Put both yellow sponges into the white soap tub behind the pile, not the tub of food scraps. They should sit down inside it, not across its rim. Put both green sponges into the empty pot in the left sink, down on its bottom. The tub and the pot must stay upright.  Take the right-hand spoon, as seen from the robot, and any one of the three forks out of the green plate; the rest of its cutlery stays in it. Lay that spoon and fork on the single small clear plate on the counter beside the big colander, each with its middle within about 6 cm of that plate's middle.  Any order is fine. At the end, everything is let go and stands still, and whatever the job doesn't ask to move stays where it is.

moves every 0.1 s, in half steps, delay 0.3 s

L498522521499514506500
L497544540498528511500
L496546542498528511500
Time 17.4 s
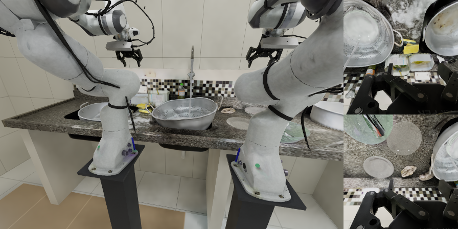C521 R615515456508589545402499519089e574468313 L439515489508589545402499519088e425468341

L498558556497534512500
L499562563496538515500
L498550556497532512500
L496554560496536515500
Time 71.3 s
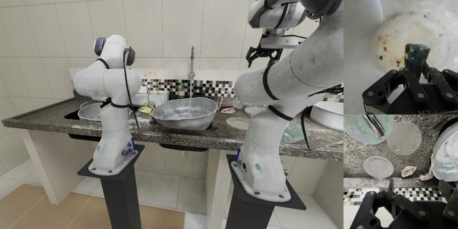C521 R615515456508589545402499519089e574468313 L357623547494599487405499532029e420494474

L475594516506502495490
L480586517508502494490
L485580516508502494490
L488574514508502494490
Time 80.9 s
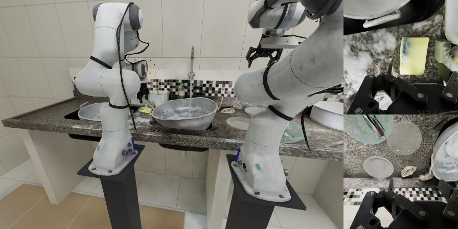C521 R615515456508589545402499519089e574468313 L441590546503600503534496594088e439457447

L486488515
L486488515
L486488515
L489490513
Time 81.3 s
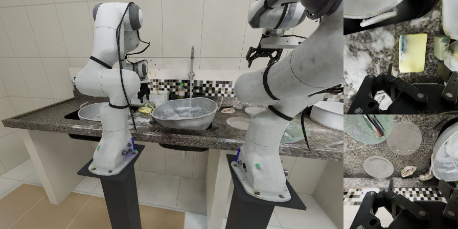C521 R615515456508589545402499519089e574468313 L443590546503600503538496593088e439457447

L494492512
L497496510
L500500507
L502502506
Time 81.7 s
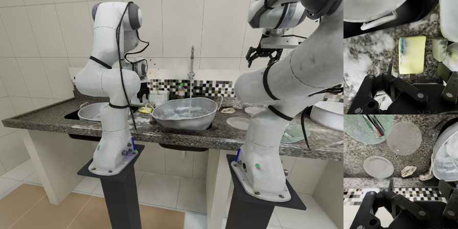C521 R615515456508589545402499519089e574468313 L441588547502600505538495592088e438456446

L502502506
L502502506
L501504504
L501506502
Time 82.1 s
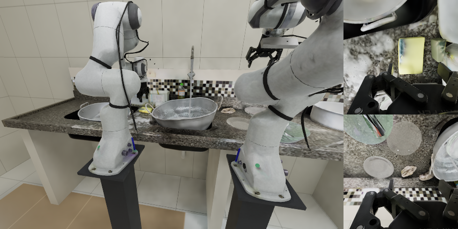C521 R615515456508589545402499519089e574468313 L441588547502600505538494592088e438456446

L501506502
L501506502
L501506502
L501506502
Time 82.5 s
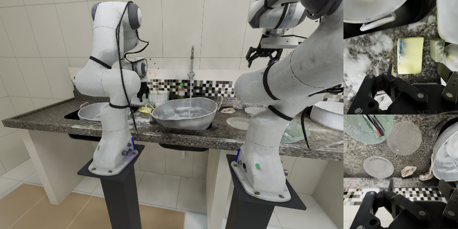C521 R615515456508589545402499519089e574468313 L441587548502600505538494592088e438456446

L501504502
hold
hold
hold
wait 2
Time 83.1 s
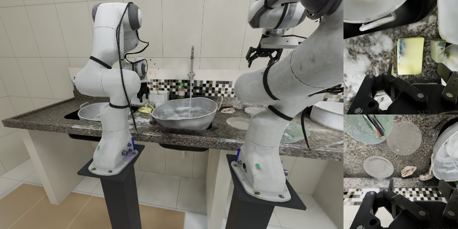C521 R615515456508589545402499519089e574468313 L441588548502600505538495592088e438457447

L502528499
L504556499500498500500
L504558502
L504566505
L503564508
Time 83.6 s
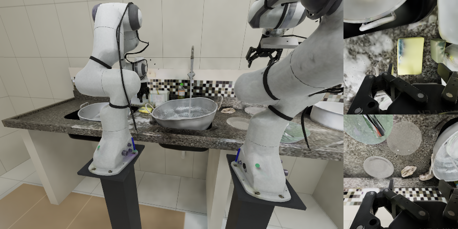C521 R615515456508589545402499519089e574468313 L441589548502600504538495593088e438457448

L503546510
L501540512
L501534512
L500522510
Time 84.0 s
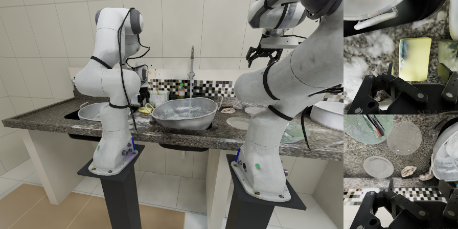C521 R615515456508589545402499519089e574468313 L442599547502600503537497593088e439461452

L501522509
L501520509
L500522507
L499522508
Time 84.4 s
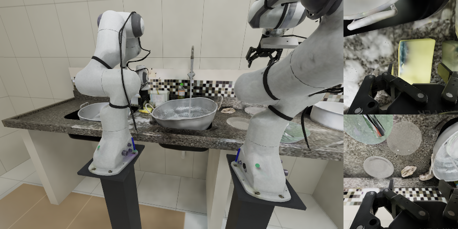C521 R615515456508589545402499519089e574468313 L442604547502600503537497593088e439464455

L499522508
L499522508
L499520508
L500514507
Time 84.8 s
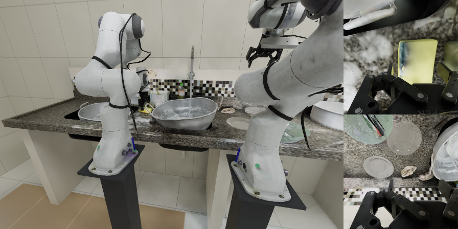C521 R615515456508589545402499519089e574468313 L442607548502600503537497593088e439465457

L500508507
L500502507
L497500507
L497500507
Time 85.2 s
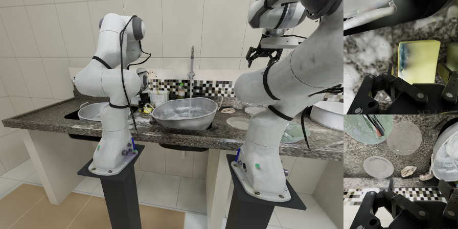C521 R615515456508589545402499519089e574468313 L442609548502600503537497593088e439467458

L498502504
hold
hold
hold
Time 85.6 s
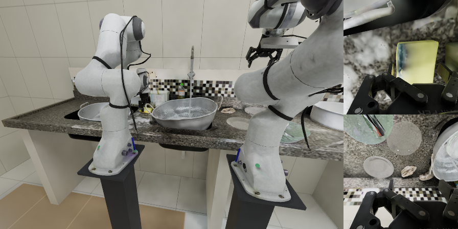C521 R615515456508589545402499519089e574468313 L442609549502600504537496593088e439467459

hold
L502498496
L502498496
L502498496
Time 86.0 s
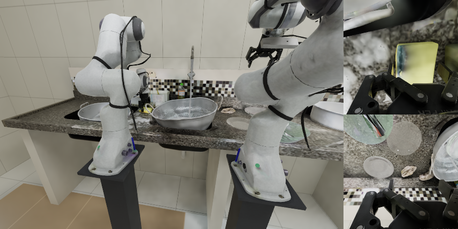C521 R615515456508589545402499519089e574468313 L442610549502600505537495593088e439467459

L502498496
hold
hold
hold
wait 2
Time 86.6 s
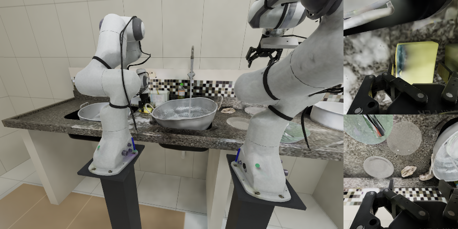C521 R615515456508589545402499519089e574468313 L442610549502600505537495593088e439467459

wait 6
L499496498500500500460
L499496498500500500460
L499496498500500500460
L499498498500500500460
L499502498498500501460
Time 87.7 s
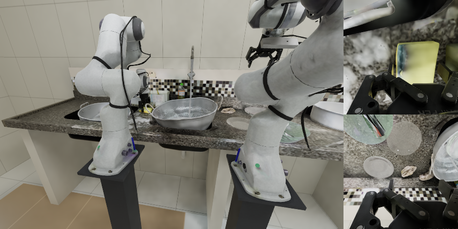C521 R615515456508589545402499519089e574468313 L442610549502600505537495593080e439467459

L499502498498500501460
L498502501500500500460
L498500501
hold
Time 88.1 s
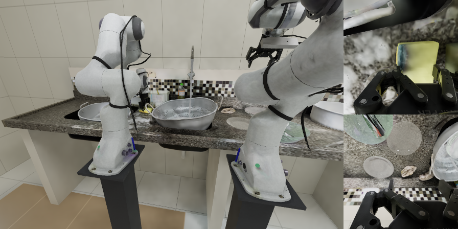C521 R615515456508589545402499519089e574468313 L442609548502600505537495593061e439467458

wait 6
L483480500
L467462499
L455442496
L447430491
L451410486
L458398483
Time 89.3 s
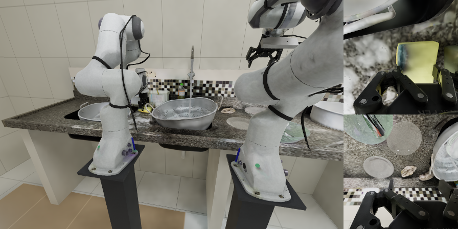C521 R615515456508589545402499519089e574468313 L440607549502600505537494593061e438466457

L470376482
L480362482
L491396484
L495438486
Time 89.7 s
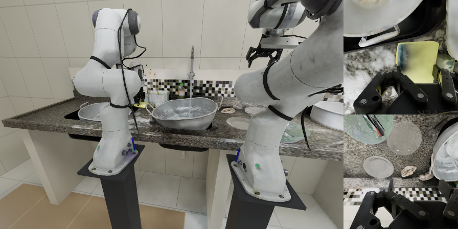C521 R615515456508589545402499519089e574468313 L432595549502600505537494593061e435460451

L498480487
L496506491
L495512494
L496508498
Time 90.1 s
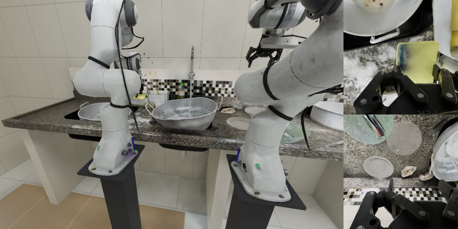C521 R615515456508589545402499519089e574468313 L431579548503600506536493593061e434454442

L497506502
L495504504
L496504505
L496504505
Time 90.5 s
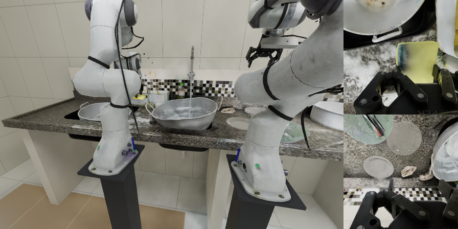C521 R615515456508589545402499519089e574468313 L431579547503600505536494593061e434453442

L496502505
L496502505
L497500507
L497500507
L500498507
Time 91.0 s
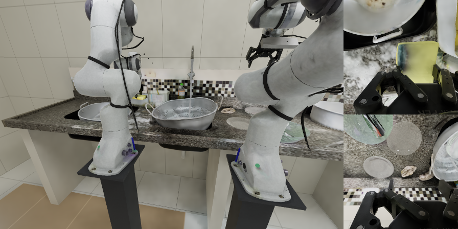C521 R615515456508589545402499519089e574468313 L430580547503600505537495593061e434453442

L500498507
L502500506
hold
hold
hold
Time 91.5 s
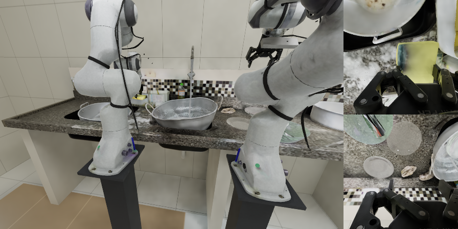C521 R615515456508589545402499519089e574468313 L430580547502600505537495593061e434454442

hold
hold
hold
L474504494
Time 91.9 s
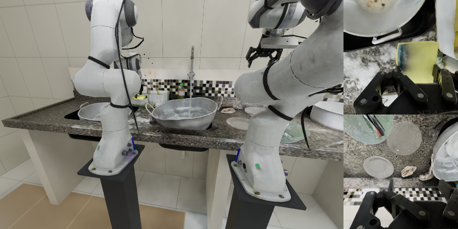C521 R615515456508589545402499519089e574468313 L430580547502600505537495593061e434454443

L443510489
L417516484
L424516483
L422518480
L425520478
L419520477
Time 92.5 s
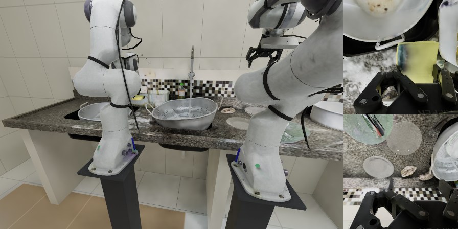C521 R615515456508589545402499519089e574468313 L423581547502600505535495594061e433454443

L438516479
L435520478
L433524479
L425528478
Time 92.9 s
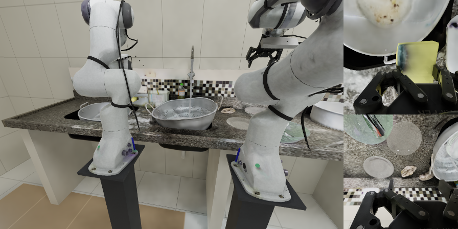C521 R615515456508589545402499519089e574468313 L410584545501600504535496594061e429455444

L442524481
L443532482
L443542487
L438550486
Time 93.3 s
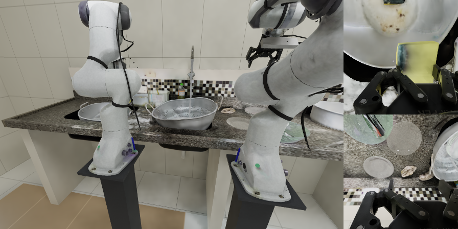C521 R615515456508589545402499519089e574468313 L399587543500600504536496593061e426456445

L451544491
L454554494
L459562498
L459574498
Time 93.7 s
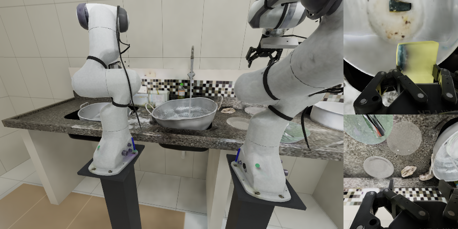C521 R615515456508589545402499519089e574468313 L389593540500600504536496593061e422459447

L468560501
L474568502
L481574504
L482584503
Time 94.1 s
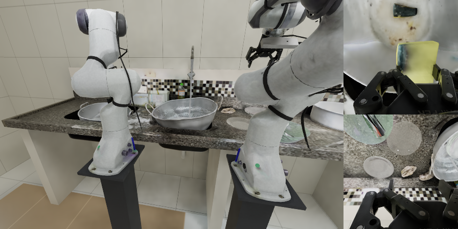C521 R615515456508589545402499519089e574468313 L382602538500600504536497593061e418463452

L488568504
L487572502
L485576503
L482584503
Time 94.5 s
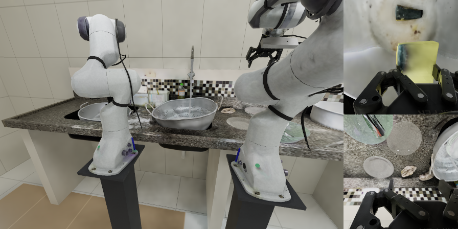C521 R615515456508589545402499519089e574468313 L378613538500600503536497593061e414469457

L485568503
L485572503
L484576505
L484582505
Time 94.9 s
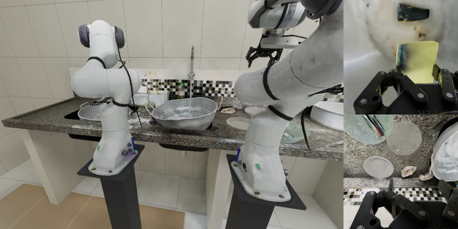C521 R615515456508589545402499519089e574468313 L376624537500600503536497593061e411476462

L486568505
L488566504
L491556504
L492548506
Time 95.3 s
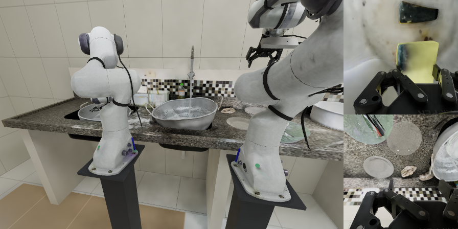C521 R615515456508589545402499519089e574468313 L374636537501600503536497593061e407485466

L494542505
L495530504
L495524504
L497520502
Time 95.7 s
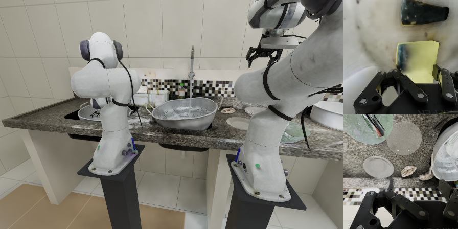C521 R615515456508589545402499519089e574468313 L373645537501600503536496593061e405492468

L497518502
L498518501
L497518500
L497520500
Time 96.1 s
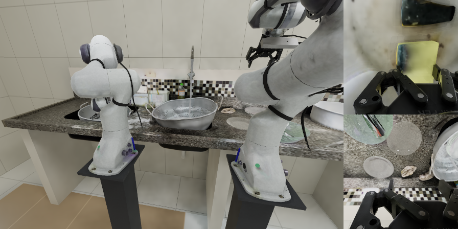C521 R615515456508589545402499519089e574468313 L372649537501600504536496593061e404496469

L497514500
L498508501
hold
hold
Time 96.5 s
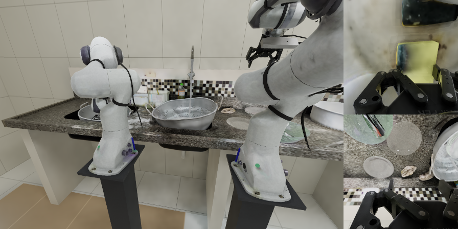C521 R615515456508589545402499519089e574468313 L372652537501600504535496593061e403498470

hold
hold
hold
hold
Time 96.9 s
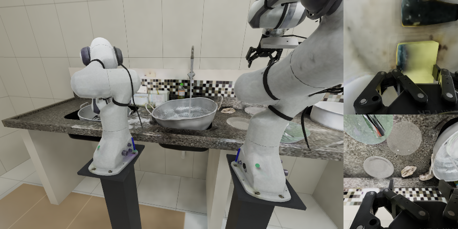C521 R615515456508589545402499519089e574468313 L372653537501600504536496593061e403499470

hold
hold
L502500499500500500528
L502500499498500501528
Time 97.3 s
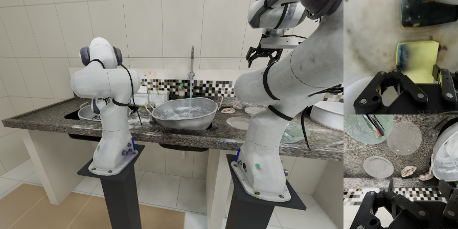C521 R615515456508589545402499519089e574468313 L372653537502600505537495593061e402499470

L500500497498500501528
L500500497498500501522
L500500497498500501509
hold
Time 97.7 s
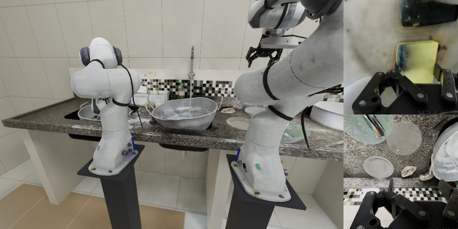C521 R615515456508589545402499519089e574468313 L372653537502600505537494593073e402499470

hold
hold
hold
hold
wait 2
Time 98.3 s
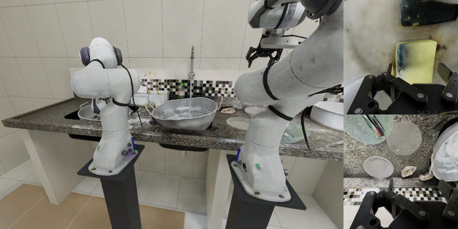C521 R615515456508589545402499519089e574468313 L372653537502600505537495593089e403499470

hold
hold
hold
hold
